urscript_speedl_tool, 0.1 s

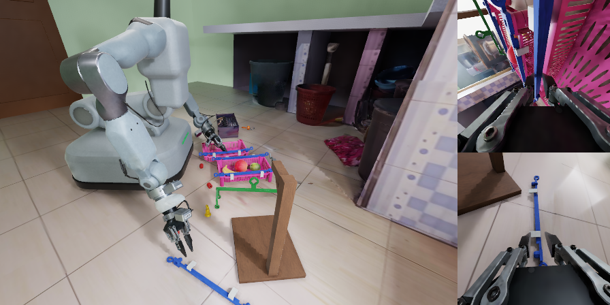R -142 636 425, 43 74 -52, -50 -28 -82, 31. L -18 640 1143, 63 48 -61, -10 83 55, 16. Camera 712, 0 49 87, 100 0 0

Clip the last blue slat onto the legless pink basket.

speedl(in_tool([-0.005, -0.001, 0.025, 0.00, 0.00, 0.00]), a=5) # right
rq_move(179) # right
speedl(in_tool([0.000, 0.000, 0.000, 0.00, 0.00, 0.00]), a=5) # left
rq_move(255) # left
